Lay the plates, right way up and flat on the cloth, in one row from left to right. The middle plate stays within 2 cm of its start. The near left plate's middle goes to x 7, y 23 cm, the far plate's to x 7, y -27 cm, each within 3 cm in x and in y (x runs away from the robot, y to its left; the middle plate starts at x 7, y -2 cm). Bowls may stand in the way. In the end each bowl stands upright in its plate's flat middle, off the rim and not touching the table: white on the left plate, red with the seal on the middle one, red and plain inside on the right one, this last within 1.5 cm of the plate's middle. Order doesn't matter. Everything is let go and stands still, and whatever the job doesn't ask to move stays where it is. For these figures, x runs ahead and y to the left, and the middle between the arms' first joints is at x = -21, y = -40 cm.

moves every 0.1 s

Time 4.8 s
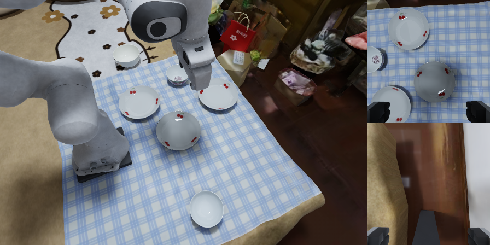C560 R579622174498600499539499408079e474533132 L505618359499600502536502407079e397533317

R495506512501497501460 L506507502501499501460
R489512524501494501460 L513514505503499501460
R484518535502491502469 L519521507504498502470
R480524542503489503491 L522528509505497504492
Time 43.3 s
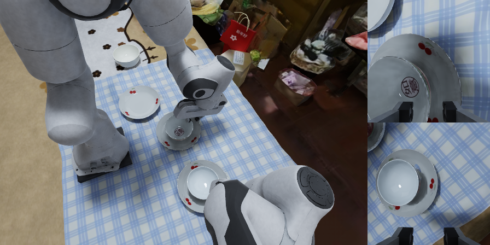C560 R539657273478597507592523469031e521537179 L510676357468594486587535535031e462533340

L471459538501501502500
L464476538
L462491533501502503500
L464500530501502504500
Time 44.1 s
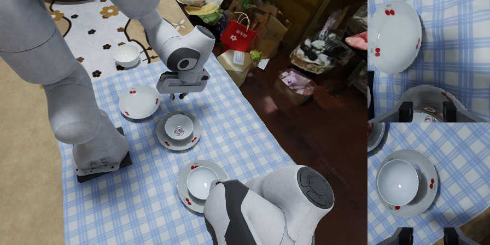C560 R539657273478597507592523469031e521537179 L493668377466593483586538535031e448529343

L467508532501502504500
L467514533501502504500
L467519533502502504500
L473521527502503504500
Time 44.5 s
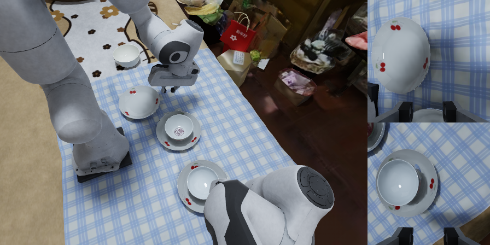C560 R539657273478597507592523469031e521537179 L484669386465592482585539535031e447529345

L478526523502503504500
L483528519502503504500
L486529517502503504500
L488527516502503504500
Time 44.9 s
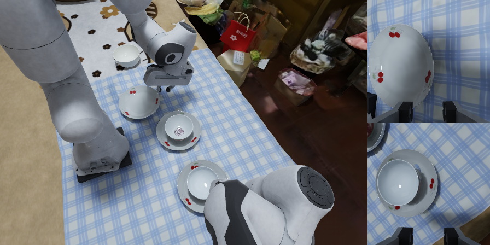C560 R539657273478597507592523469031e521537179 L479674390464592482585540535031e450531349

L490524516502503504500
L492520516502503503500
L494517516502503503500
L495516516502503503500
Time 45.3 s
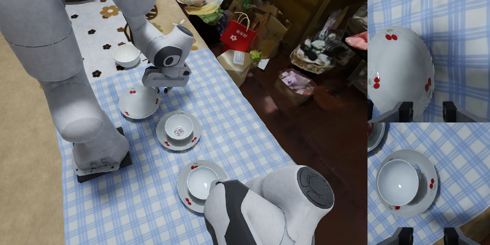C560 R539657273478597507592523469031e521537179 L477678392464591481584540535031e453532351

L495516515502503503500
L495516515502503503500
L495515513502503503500
L497513512502503503500
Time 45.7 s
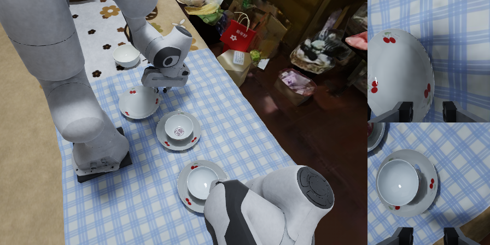C560 R539657273478597507592523469031e521537179 L476680394464591481584541535031e455533353

L498511510502503503500
L499510509502503503500
L499509509502503503500
L499509509502503503500
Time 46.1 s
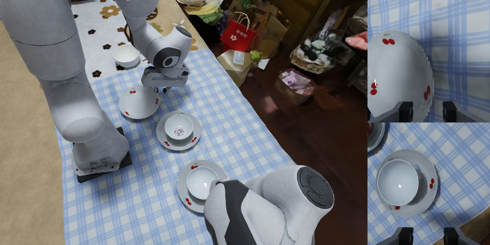C560 R539657273478597507592523469031e521537179 L475680395463591482585541534031e456534353

L499509508502503503500
L499507506502501502500
L500504503
hold
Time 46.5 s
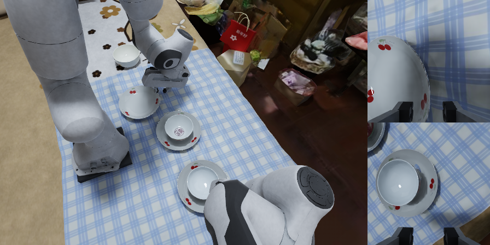C560 R539657273478597507592523469031e521537179 L475683396461591484585542533031e459536355

hold
L501497499
L501497498
L500497498
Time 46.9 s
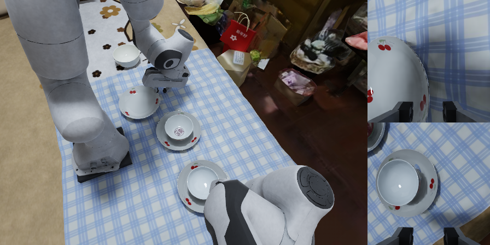C560 R539657273478597507592523469031e521537179 L475683397460590484584543534031e459536355

L500497498
L500497498
L500497498
L500497498
L500497498
L500498498
L500498497
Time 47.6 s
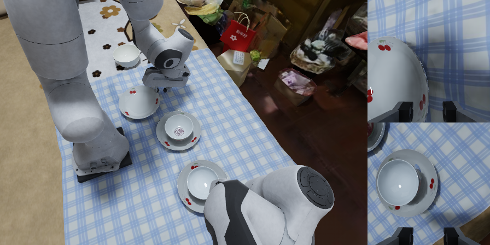C560 R539657273478597507592523469031e521537179 L475682397461591485584542534031e459536355

L499499497
L499500497
L499500497
L499500498
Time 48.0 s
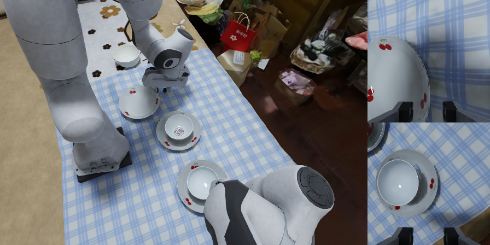C560 R539657273478597507592523469031e521537179 L475682397461591484584542534031e458535355

hold
hold
L497508499
L494515499
L492520499
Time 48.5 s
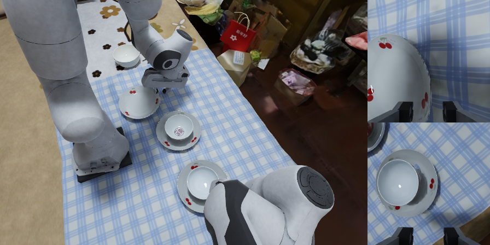C560 R539657273478597507592523469031e521537179 L474683395462591484584541534031e458535355

L491523500
L491524502
L491523504
L492522505
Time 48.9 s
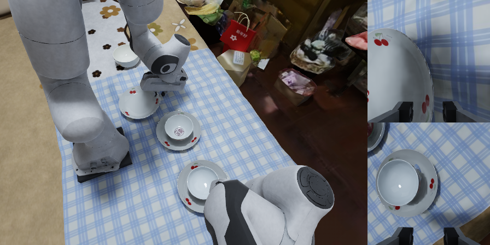C560 R539657273478597507592523469031e521537179 L473687394462591485585541534031e460537356

L493520505
L493519505
L493519504
L495517504
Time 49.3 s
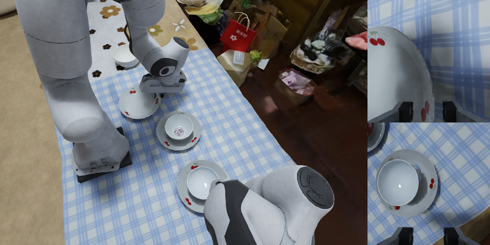C560 R539657273478597507592523469031e521537179 L471689394461591485585541534031e462538358

L496514504
L497512505
L497511505
L498510505
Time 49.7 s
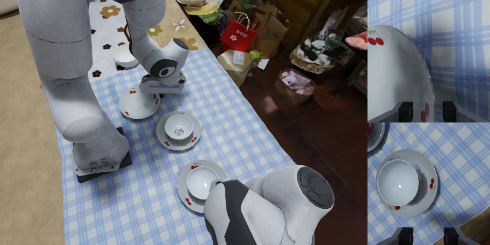C560 R539657273478597507592523469031e521537179 L471690394461591485584542534031e463539358

L498510505
L498510505
L500508504
L502505504
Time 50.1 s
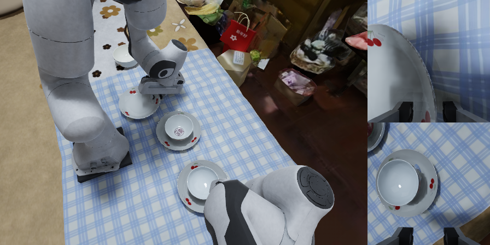C560 R539657273478597507592523469031e521537179 L470692395461591485584542534031e465540360

L504502503
L504500501
L503499499
L501498498
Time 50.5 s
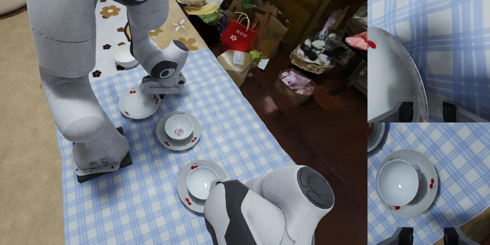C560 R539657273478597507592523469031e521537179 L471693396461591485584542534031e466541361

L500498498
L499498498
L499498499
L499498499
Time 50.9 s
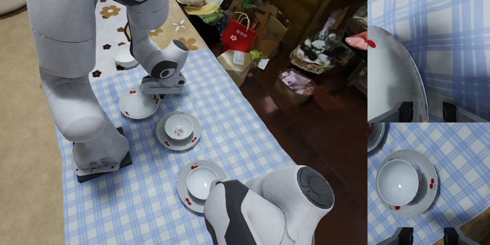C560 R539657273478597507592523469031e521537179 L471693396461591485584542534031e466541361

L499498498
L499498498
L500498499
L500498499
L500498499500500500470
L500498499500500500470
L501498499500500500487
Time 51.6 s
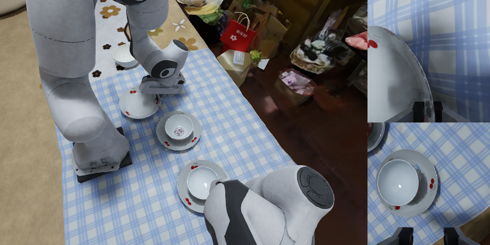C560 R539657273478597507592523469031e521537179 L470693395460590484584543533007e466541361

L501499500500500499494
L501500500501500499494
L501500500501500499494
L501480499498500507494
L500460499494500515494
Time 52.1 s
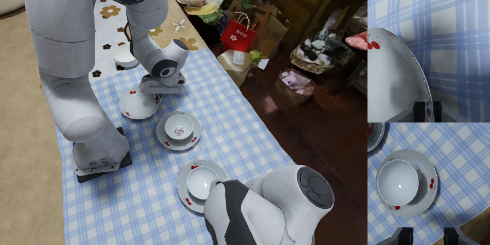C560 R539657273478597507592523469031e521537179 L470691395458589482583546533005e465540360

L512443512492500522495
L526434527492501525500
L524450528497501519500
L515471523500501513500
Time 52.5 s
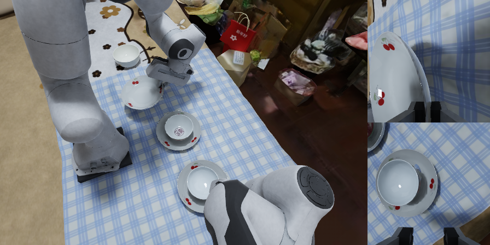C560 R539657273478597507592523469031e521537179 L475676398444578473574562527005e462538356

L502490513502501509496
L493499506502501507496
L491502505502500507496
L492501505502500507496
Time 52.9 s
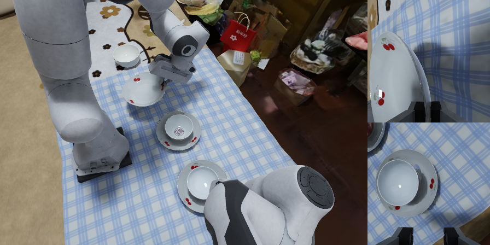C560 R539657273478597507592523469031e521537179 L477673399441576473572564527005e463538356

L494500506502501506496
L497499507502502504496
L500498506502502502496
L501498504
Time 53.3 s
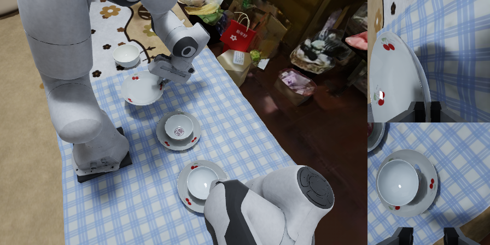C560 R539657273478597507592523469031e521537179 L476674401438574475569567527005e465539356

L501499502
hold
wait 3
L506500506500500497496
L514500513501500495496
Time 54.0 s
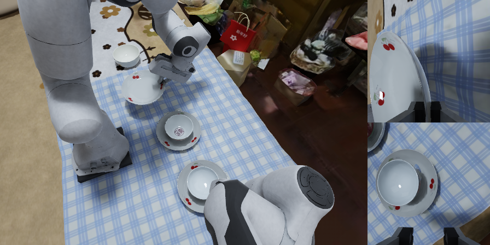C560 R539657273478597507592523469031e521537179 L477673402438575476569566528005e465539356

L520501520502500492496
L525502524503500490496
L526514525502499490496
L527525525501499490496
